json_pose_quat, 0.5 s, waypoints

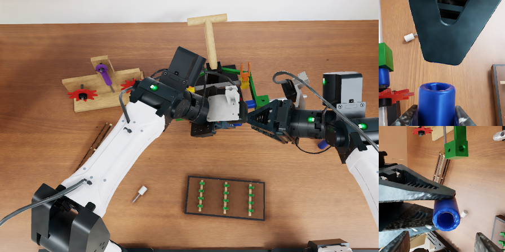R 290 -88 246, 26 84 -48, 1 -50 -87, 43. L 301 -40 221, 2 -74 -68, -99 8 -12, 22. Camera 25 41 881, 37 2 -93, 0 -100 -2
{"right": {"position": [0.290, -0.088, 0.246], "rotation": [0.496, -0.858, 0.064, -0.117], "gripper": 0.043}, "left": {"position": [0.301, -0.040, 0.221], "rotation": [0.258, 0.602, -0.690, 0.309], "gripper": 0.022}}

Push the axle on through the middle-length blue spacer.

{"right": {"position": [0.290, -0.158, 0.246], "rotation": [0.419, -0.897, 0.060, -0.128], "gripper": 0.051}, "left": {"position": [0.303, -0.038, 0.225], "rotation": [0.254, 0.599, -0.692, 0.315], "gripper": 0.012}}
